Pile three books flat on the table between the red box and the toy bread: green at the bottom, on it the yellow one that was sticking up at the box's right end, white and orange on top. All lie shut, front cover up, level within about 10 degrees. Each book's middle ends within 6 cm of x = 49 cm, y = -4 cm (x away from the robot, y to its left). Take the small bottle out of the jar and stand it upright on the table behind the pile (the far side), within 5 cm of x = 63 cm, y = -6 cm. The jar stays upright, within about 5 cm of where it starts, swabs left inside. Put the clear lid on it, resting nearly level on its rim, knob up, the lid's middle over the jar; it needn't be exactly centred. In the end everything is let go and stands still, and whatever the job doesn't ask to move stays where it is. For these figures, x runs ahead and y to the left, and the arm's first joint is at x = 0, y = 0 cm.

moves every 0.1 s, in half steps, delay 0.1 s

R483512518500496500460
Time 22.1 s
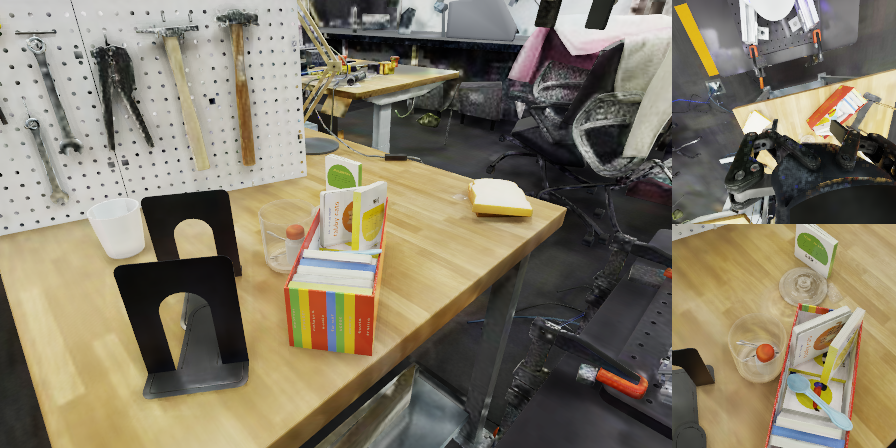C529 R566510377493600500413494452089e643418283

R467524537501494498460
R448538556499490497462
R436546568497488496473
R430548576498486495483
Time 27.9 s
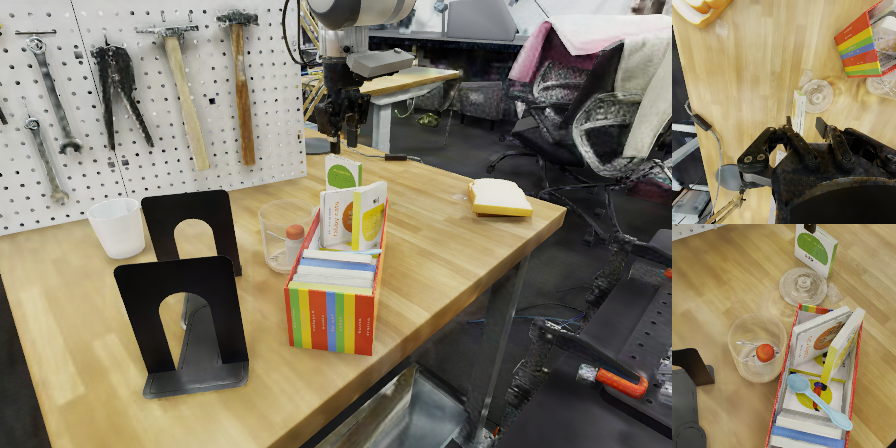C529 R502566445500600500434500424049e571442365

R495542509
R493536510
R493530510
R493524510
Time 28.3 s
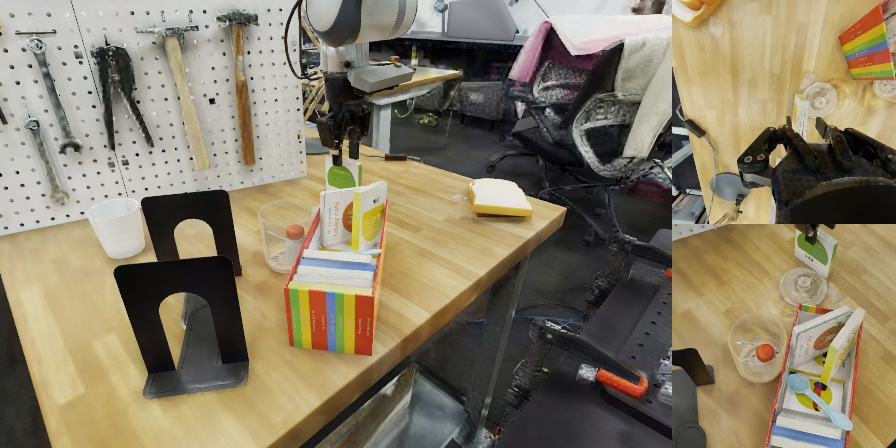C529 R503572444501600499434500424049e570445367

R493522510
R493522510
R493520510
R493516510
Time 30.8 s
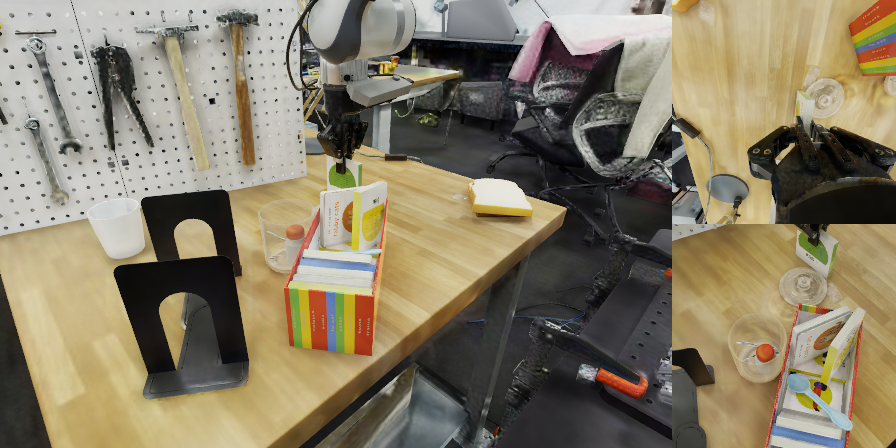C529 R502576446499600501435500424014e569448368

R501498498498500499488
R502498496498500499488
R501498498498500499488
hold
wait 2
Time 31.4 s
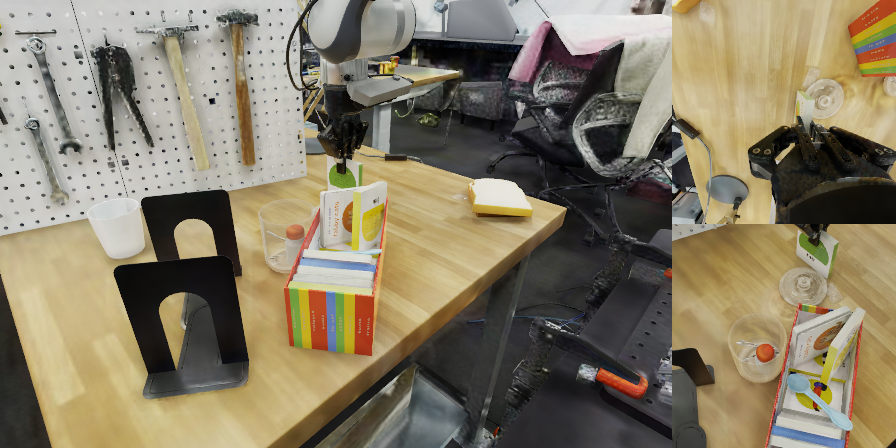C529 R502576445500600500435500424013e569448368

hold
R497478501
R497460501
R496426503
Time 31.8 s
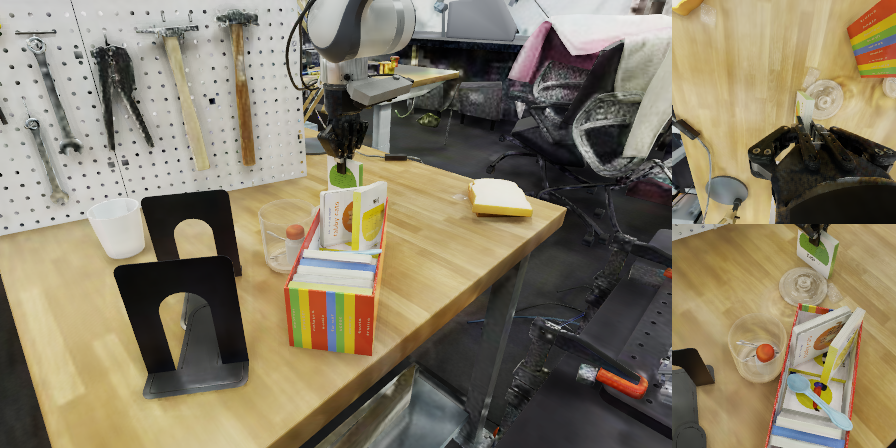C529 R502575445500600499435500424013e570447368

R499398502
R500414500
R503442499
R504474497
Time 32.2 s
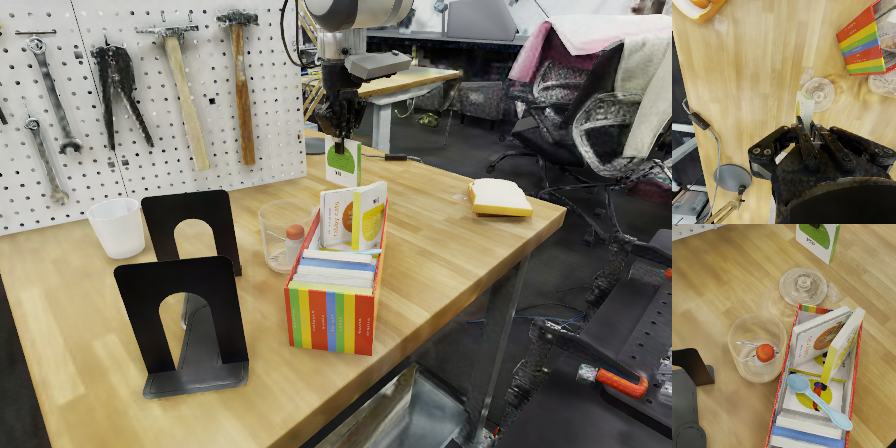C529 R501564446500600500435500424013e571443366

R505496496
R506504494
R505504496
R504502497
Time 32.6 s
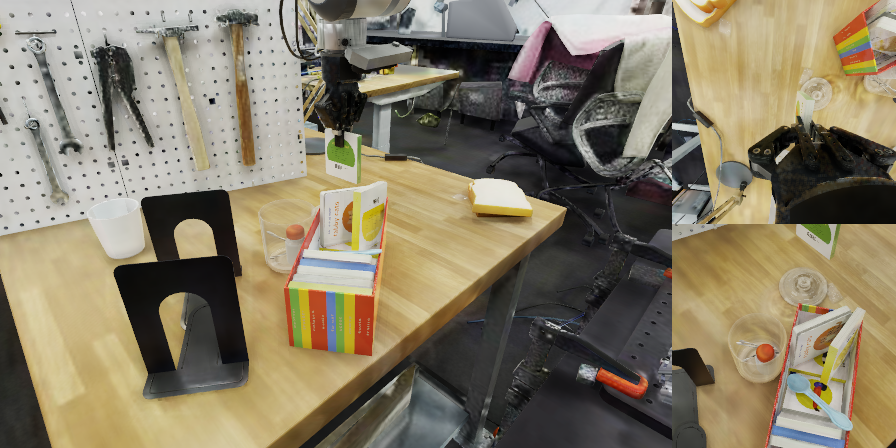C529 R501563446500600499435499424013e572441365

hold
hold
hold
hold
hold
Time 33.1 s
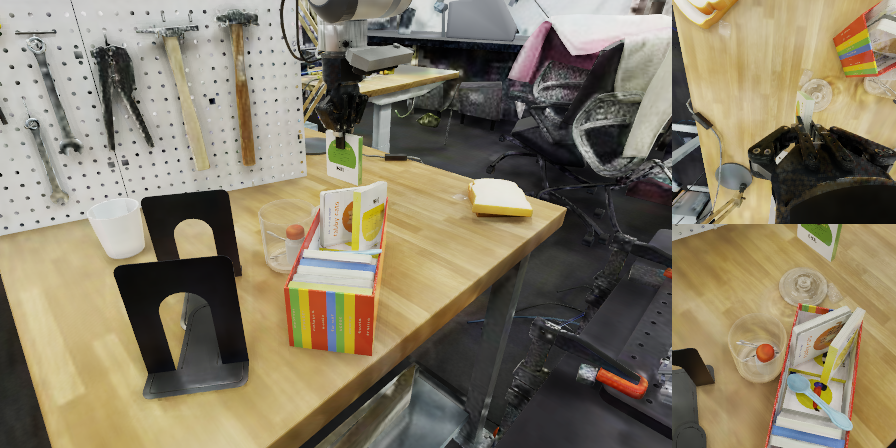C529 R502563446500600499435499424013e572441365

R506498497503510499490
R511500492503520495490
R520502488502536492490
R524502485502546488490
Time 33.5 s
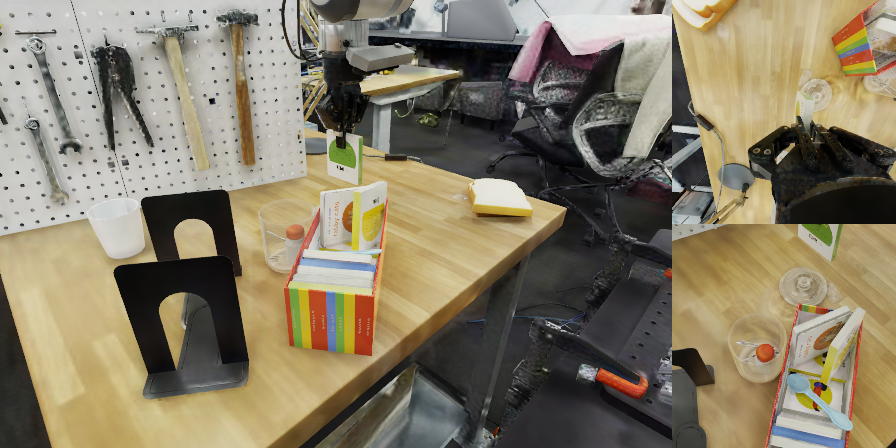C529 R503563445500600499430500428013e572441365

R526502485503554486490
R528500481502556483490
R530498478500558482490
R533498477499558481490
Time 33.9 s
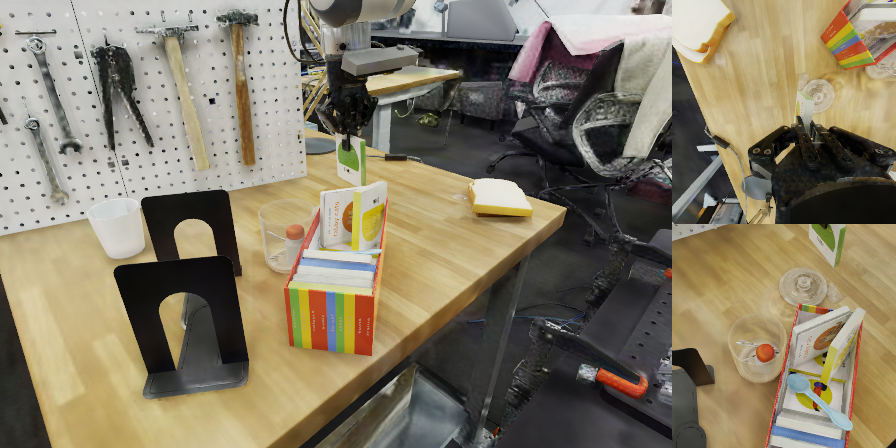C529 R506564443506600500415505448013e570440363

R533496477500558482490
R532496478500558482490
R531496476500560482490
R529496475498560483490
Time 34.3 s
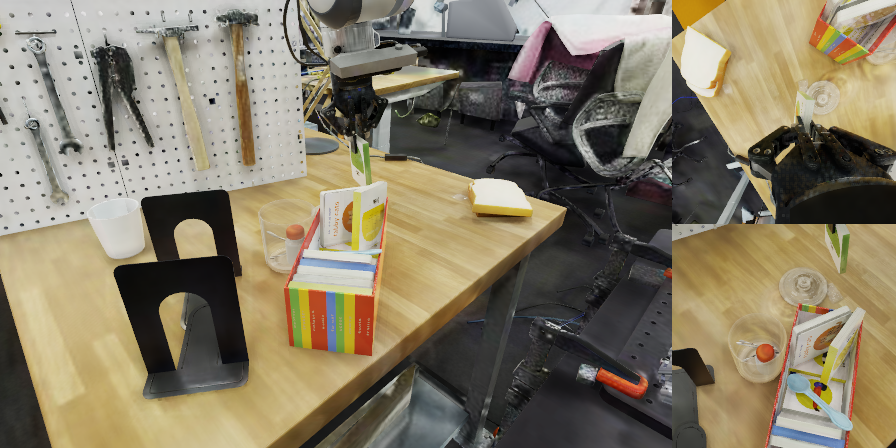C529 R511564441512599498404511473013e569439361

R528496474498560483490
R528498474498560483490
R525498475497560485490
R523500474497560485490
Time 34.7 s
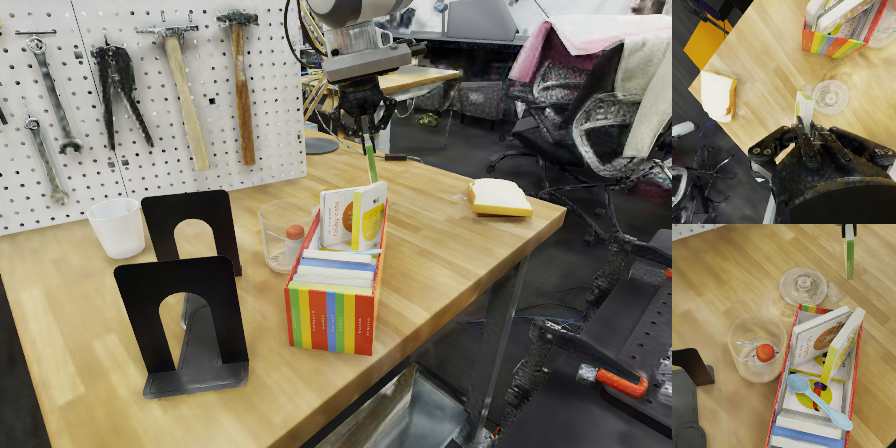C529 R516564439518598494402518496013e568439359

R520500475495560484490
R519502474493560483490
R517504477492558485490
R513506480491558484490
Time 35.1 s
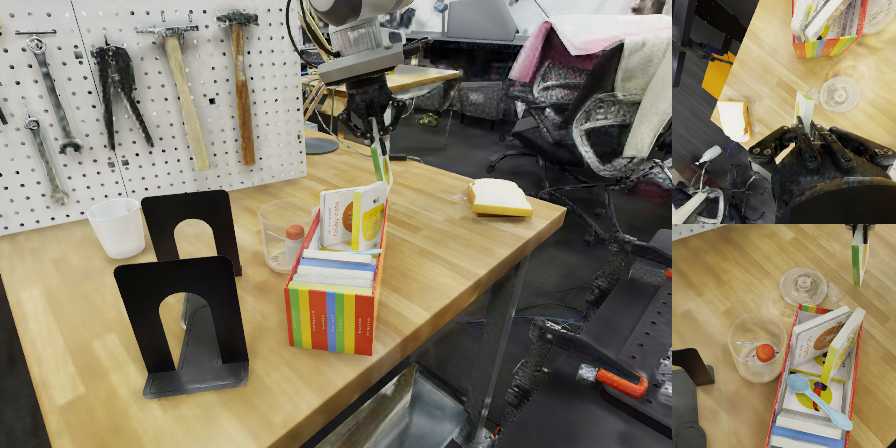C529 R521564436522597487406525523013e567439359

R511508483491558484490
R510512485489558483490
R510514485487558482490
R509516487485558481490
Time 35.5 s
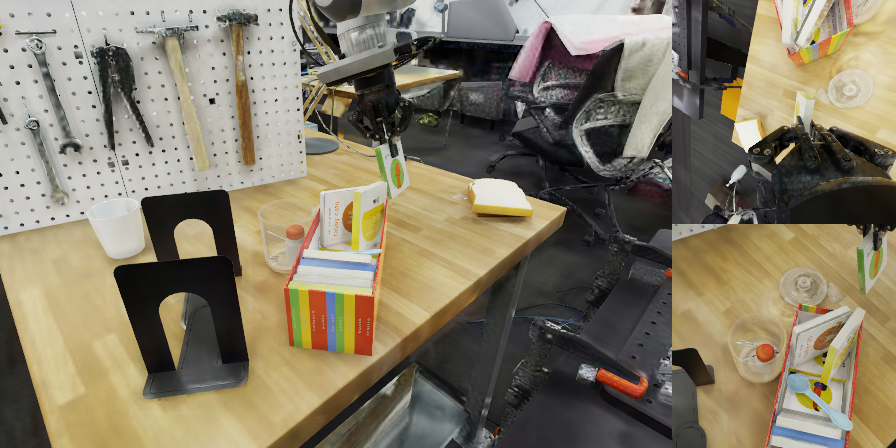C529 R526564432524594477417532546013e567440360

R509518487483556482490
R508518489482556483490
R508520489480556482490
R507518488477556483490
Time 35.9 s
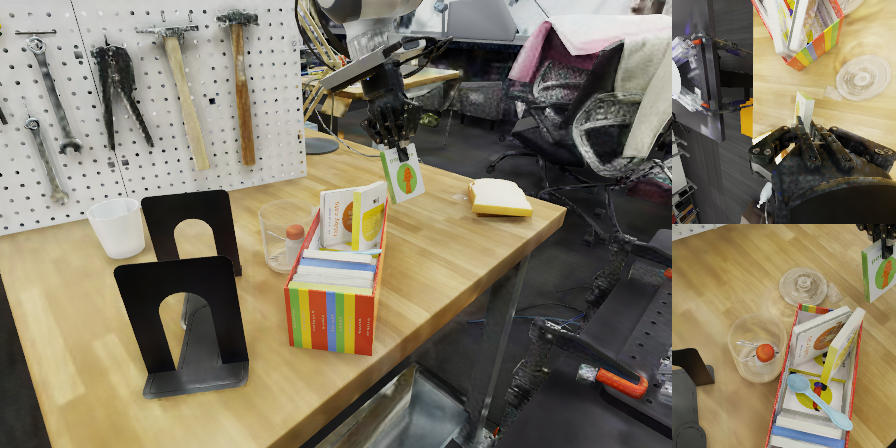C529 R531566429523590464434542563013e567443363

R507518488474554484490
R504520488474554484490
R504520488472552485490
R504520488471550487490
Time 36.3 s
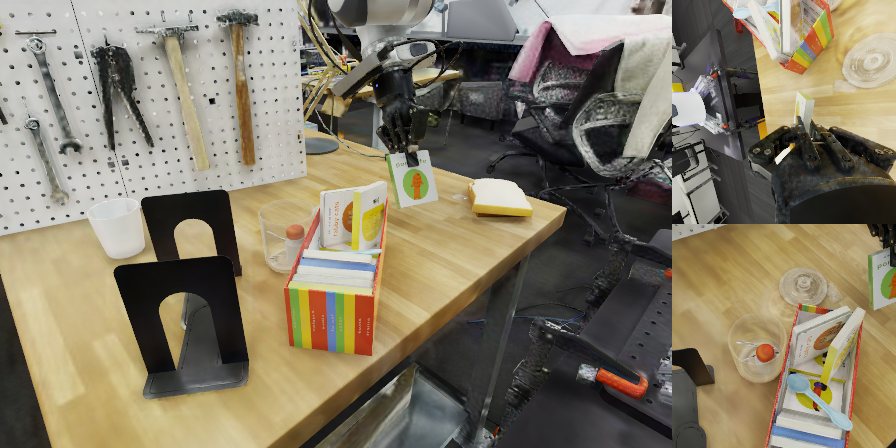C529 R535567425518584449455553572013e569448368

R504522488468550488490
R502522488468550488490
R502522488465550488490
R500522487465548488490
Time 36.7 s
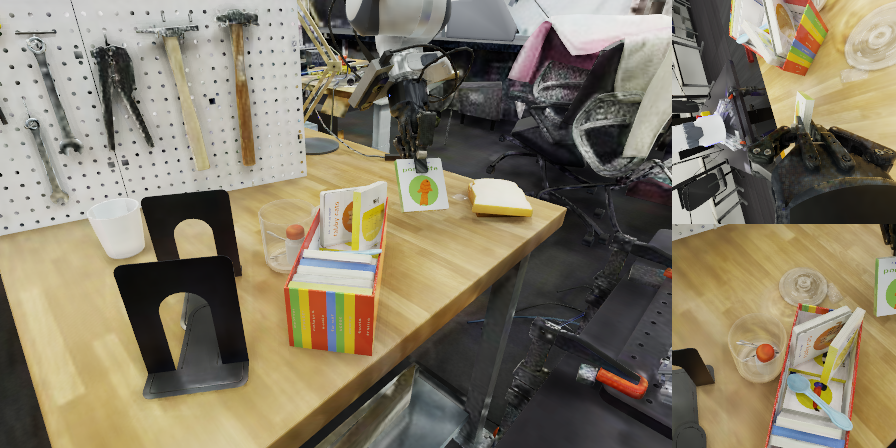C529 R540570422506574433478566572013e572454374

R499522488464548490490
R498522487464548490490
R495524488465550493490
R495526488465550493490
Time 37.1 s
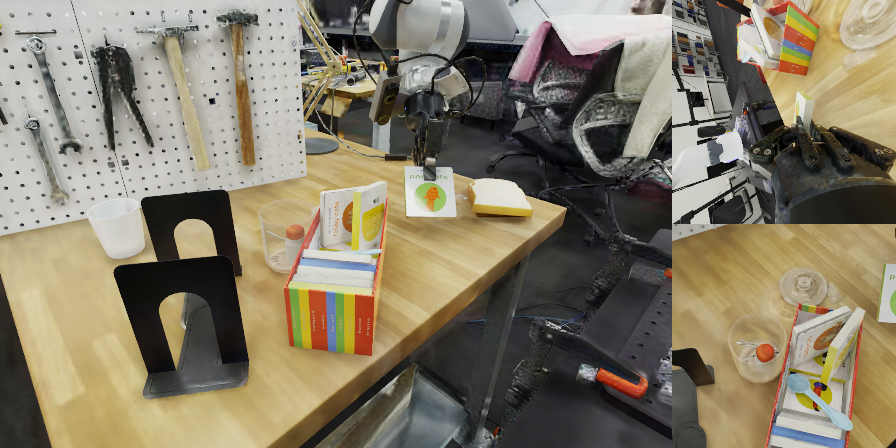C529 R543573419492563423497577564013e576459380

R494532490464550495490
R494536490464548495490
R490530493472534497490
R484528496478526499490
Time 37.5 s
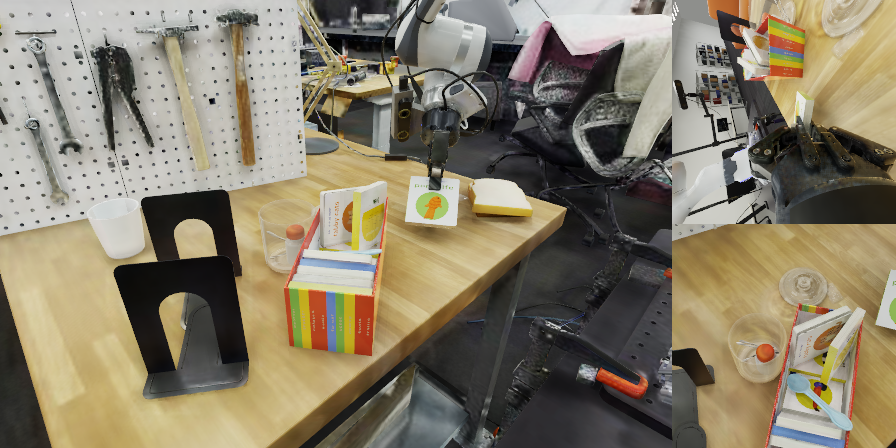C529 R545578418477554419511584553013e580463384

R479524498481520501490
R473522499483518502490
R477520501486516501490
R478520504486516501490
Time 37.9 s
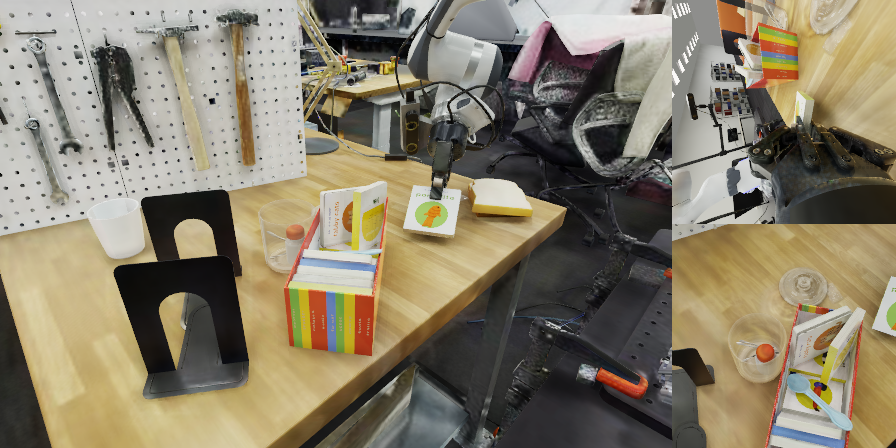C529 R546582416469549418515587547013e583467387

R481520506486516501490
R480522508487516502490
R480520508487514502490
R480516508490510502490
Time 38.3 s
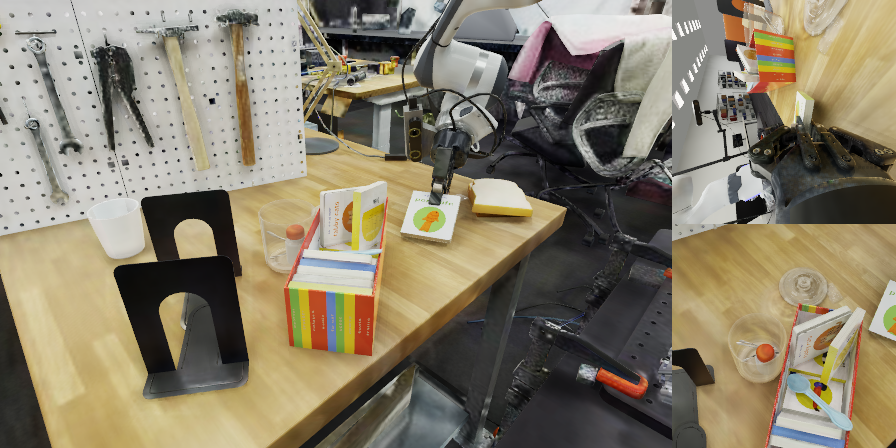C529 R545584416463545419517589542013e584469388

R479510509491506500490
R479506509493504501490
R479504509493504501490
R481506510493504501490
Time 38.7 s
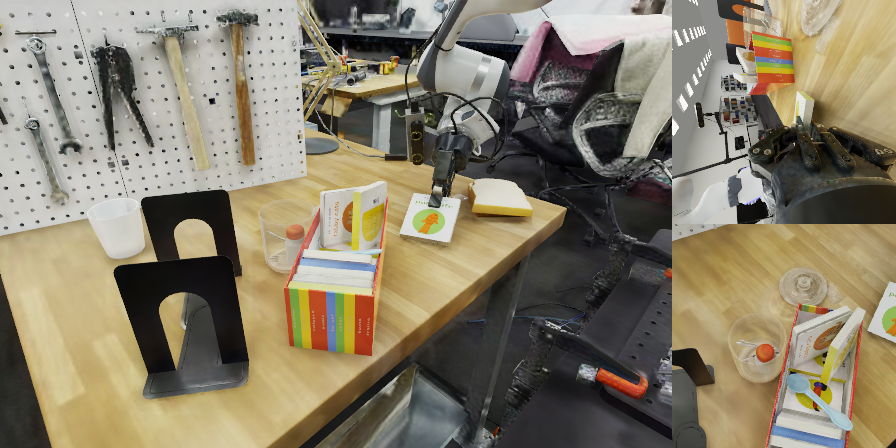C529 R545585416462544419518590541013e585471389

R485504508495502502490
R490504510
R493502510
R495500509
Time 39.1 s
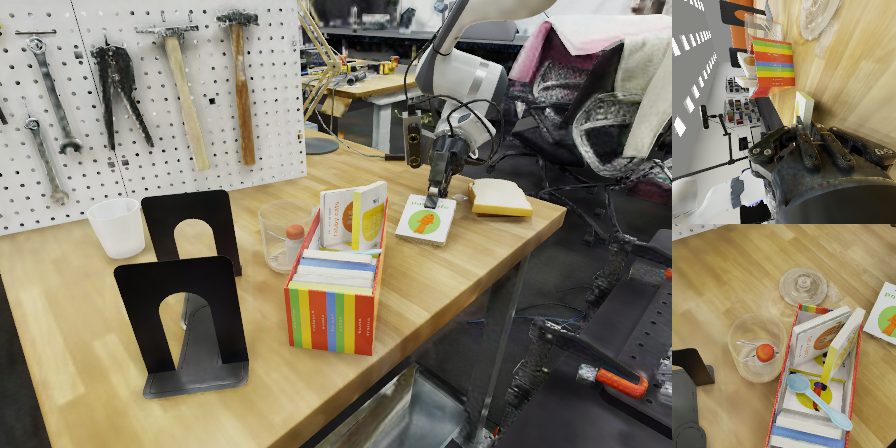C529 R543586416460541418517591538013e585473389

R497500505
hold
hold
hold
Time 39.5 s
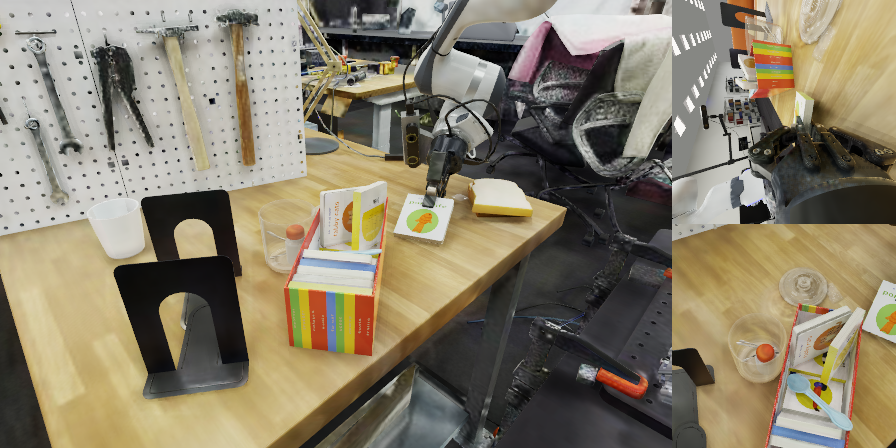C529 R543586417460542418517591538013e585475390

hold
R501500498501500498536
R501500498501500498536
R501500498501500498535
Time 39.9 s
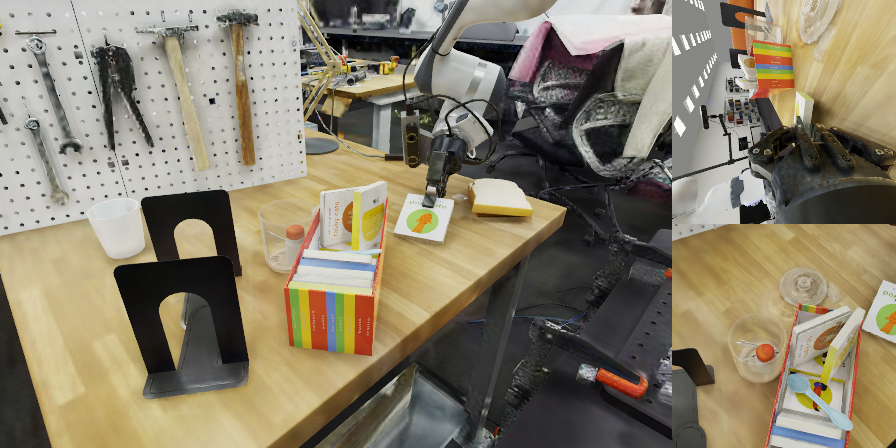C529 R543586417460542418517591538019e585475390

R501500498501500498524
R501500498501500498515
R501500498501500498505
hold
